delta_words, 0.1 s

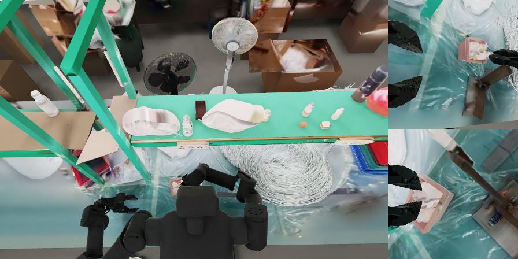R -104 1458 458, -22 95 22, -70 0 -72, 23. L -397 1422 323, 62 76 18, 27 1 -96, 50. Camera 1591, -2 85 53, 100 2 0

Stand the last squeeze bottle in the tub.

R down 24 near 3 tipaway 0 close 23 L right 0 open 1
